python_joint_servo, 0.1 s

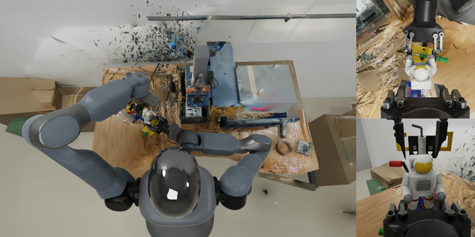R joints -14 55 -50 125 63 -24 35, 395 159 207, 55 74 -39, 80 -61 -3, 52. L joints 86 68 -58 -109 -51 9 61, 407 173 301, 5 9 -99, -84 55 1, 55. Camera -16 -15 1283, 36 1 -93, -1 -100 -1
right.servo_j([-0.247, 0.956, -0.878, 2.188, 1.106, -0.413, 0.617])
right.gripper.move(0.052)
left.servo_j([1.500, 1.182, -1.019, -1.903, -0.890, 0.150, 1.069])
left.gripper.move(0.055)

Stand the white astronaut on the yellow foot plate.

right.gripper.move(0.032)
left.servo_j([1.509, 1.182, -1.014, -1.907, -0.884, 0.153, 1.057])
left.gripper.move(0.056)
